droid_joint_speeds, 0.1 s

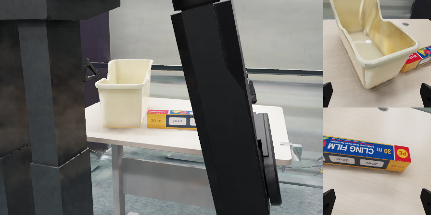R joints -5 13 3 -110 -10 11 54, 458 -204 125, 84 16 -53, 27 -95 15, 99. L joints -10 -15 6 129 27 -4 -50, 368 217 195, 91 -26 -33, -23 -97 10, 100. Camera -462 -315 342, 92 31 -25, 32 -95 0

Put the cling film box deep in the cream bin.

[-0.37, 0.22, 0.25, 0.20, -0.19, 0.43, 0.34, 0.01, 0.24, -0.23, 0.02, -0.15, 0.64, -0.22, -0.01, 0.01]
